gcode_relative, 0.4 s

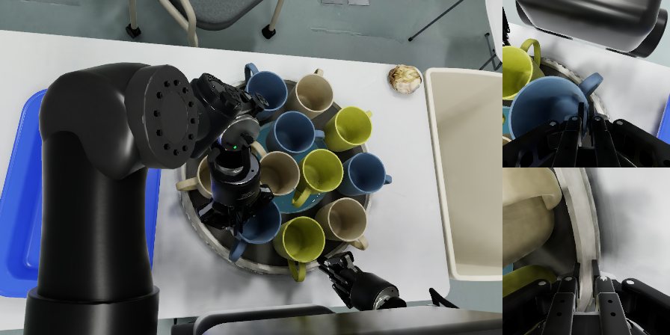R 131 -166 35, 40 31 -86, -80 -34 -49, 14. L 200 56 161, -46 -19 -87, -34 94 -3, 8. Camera 149 207 874, 21 -24 -95, 0 -97 24

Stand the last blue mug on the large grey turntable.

T1 G91 G1 X0.0 Y0.0 Z0.0 A0.0 B0.0 C0.0 S13.6
T2 G91 G1 X-1.0 Y0.4 Z-1.5 A0.1 B-0.1 C-0.2 S0.0
